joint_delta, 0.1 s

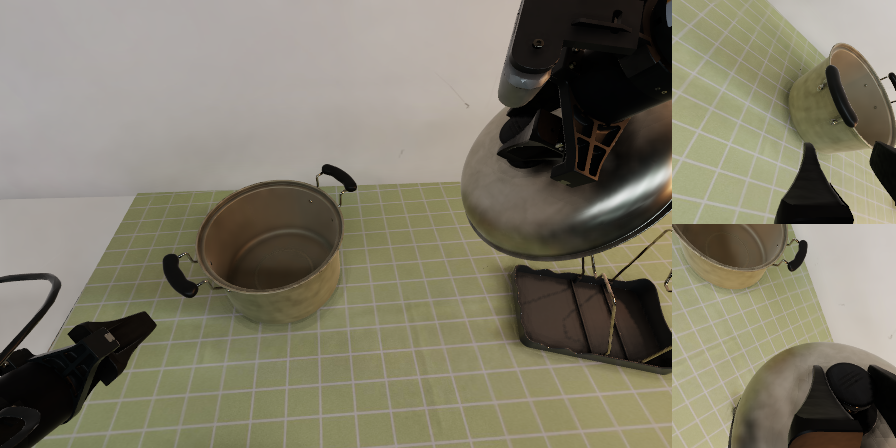R joints 28 85 -90 -4 63 -45, 357 -131 314, 55 21 -81, 82 -36 46, 36. L joints 23 38 -18 -53 38 23, 224 276 170, 78 -18 -59, 26 -77 58, 47. Camera 93 41 489, 66 2 -75, -1 -100 -4

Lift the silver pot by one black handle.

R490471545429512520464 L546559484419555568499
